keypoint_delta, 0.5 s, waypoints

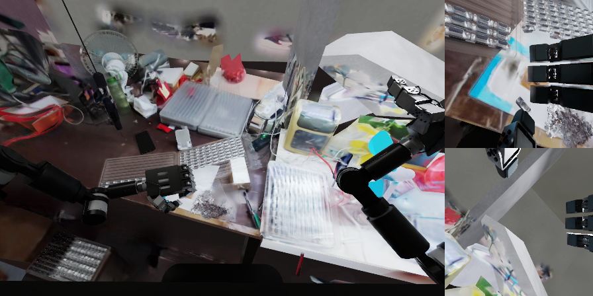R 479 276 481, -19 13 97, -98 5 -20, 114, tips -112 -40 144, -161 -173 131, -136 -195 131, -110 -214 123. L -168 785 424, -6 99 12, 60 -6 80, 20, tips -112 71 126, -95 95 122, -70 112 122, -48 131 116. Base. Camera 805, 0 74 67, 100 0 0

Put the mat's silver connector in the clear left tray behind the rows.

R500500500t500500500i500500500m500500500r500501500 L504510498498499500503499507t500499501i500499500m500500500r500500500 B500500500
